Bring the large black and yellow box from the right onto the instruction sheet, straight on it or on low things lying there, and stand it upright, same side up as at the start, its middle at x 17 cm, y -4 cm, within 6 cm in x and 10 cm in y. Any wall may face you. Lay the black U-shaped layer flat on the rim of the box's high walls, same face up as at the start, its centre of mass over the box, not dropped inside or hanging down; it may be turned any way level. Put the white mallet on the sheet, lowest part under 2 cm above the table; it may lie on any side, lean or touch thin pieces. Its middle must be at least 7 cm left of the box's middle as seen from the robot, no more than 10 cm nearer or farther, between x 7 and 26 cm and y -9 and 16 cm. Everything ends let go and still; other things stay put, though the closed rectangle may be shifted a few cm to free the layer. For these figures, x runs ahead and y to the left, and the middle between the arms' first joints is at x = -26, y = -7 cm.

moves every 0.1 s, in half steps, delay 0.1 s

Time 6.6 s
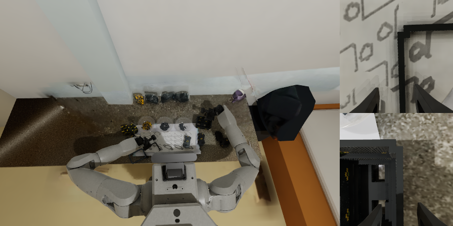C564 R584842407458590509520500598036e632781297 L458862348521597514554500416036e368759283

R496512500 L506512496
R496514500 L506512496
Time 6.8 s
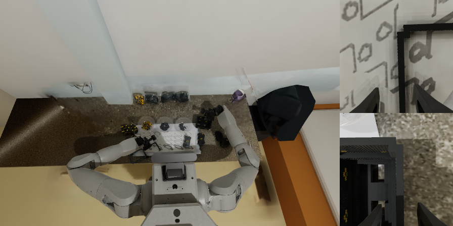C564 R584843407458590509520500598036e631781297 L458863348521597514554501416036e369760283

R496512502 L508512496
R496514500 L508512496
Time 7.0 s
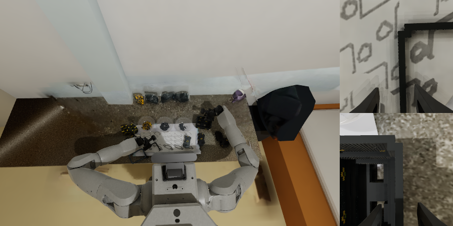C564 R584845407458590509520500598036e631781297 L458864348521597514554501416036e369760284

R496514500 L508512496
R498512500 L508510496
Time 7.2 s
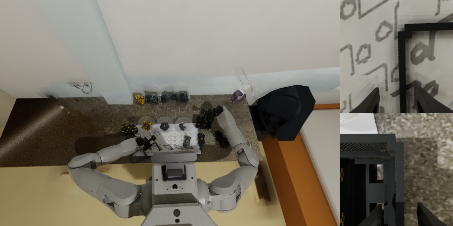C564 R584846407458590509520500598036e630782297 L458865348521597514554501416036e369760284

R496506500 L508510496
R496502500 L508512496
